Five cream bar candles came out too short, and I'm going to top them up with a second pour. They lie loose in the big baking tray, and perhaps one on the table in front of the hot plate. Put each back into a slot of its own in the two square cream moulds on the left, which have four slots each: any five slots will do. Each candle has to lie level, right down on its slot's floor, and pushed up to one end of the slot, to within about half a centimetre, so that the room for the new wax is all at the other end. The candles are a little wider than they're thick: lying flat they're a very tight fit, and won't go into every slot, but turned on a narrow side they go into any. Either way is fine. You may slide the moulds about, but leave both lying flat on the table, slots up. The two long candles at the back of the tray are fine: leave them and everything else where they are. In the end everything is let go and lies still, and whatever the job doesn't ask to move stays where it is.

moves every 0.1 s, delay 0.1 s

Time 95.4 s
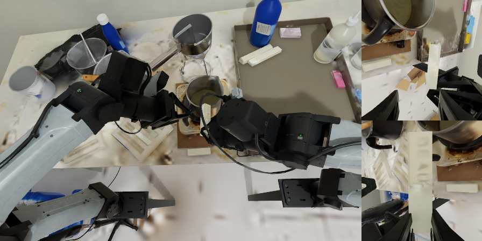C566 R497627291439571535574567494021 L485620301566574512575434502045

R488488506503502504490 L514488508504504494500
R490489506503502504490 L512489507504503495500
R491490506503502503490 L511489507504503495500
R491491505502502503490 L511489507504503495500
R491491505502501503490 L510489507504503495500
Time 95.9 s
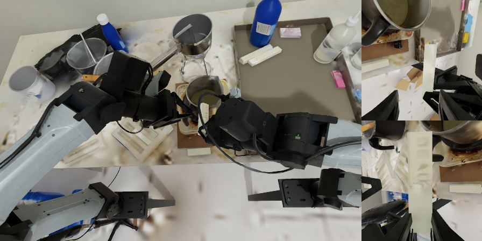C566 R496626292438570536573568494021 L486620301567574512574433501045

R493492504502501503490 L509489506504502495500
R496494503 L507492504503502497500
R498497502 L504495502
L502498501
hold
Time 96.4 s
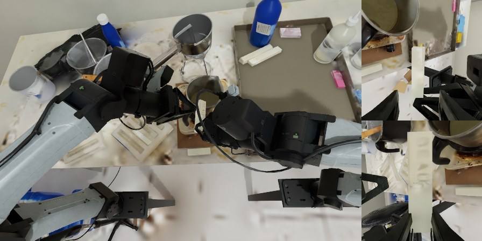C566 R494624293437568538571570494021 L489617303570570513571430497045

hold
L499502500
L499502500
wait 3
L501505500
L503509500500501500500
L506514500
L508518500501501500500
L508520499
